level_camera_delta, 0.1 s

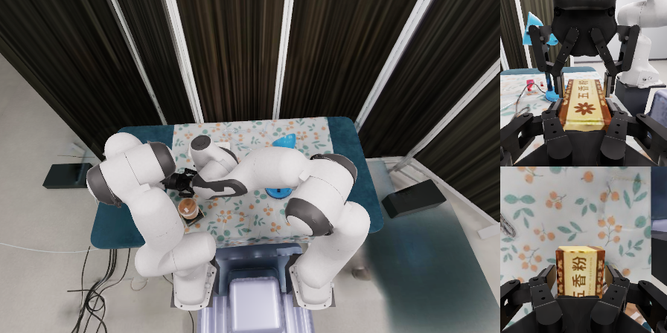R -167 1052 515, 0 100 0, -8 0 -100, 64. L -217 1058 520, 98 18 -8, -9 1 -100, 52. Camera 1229, 0 86 50, 100 0 0

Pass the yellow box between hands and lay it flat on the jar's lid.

R500500500500500500512 L500500500500500500478
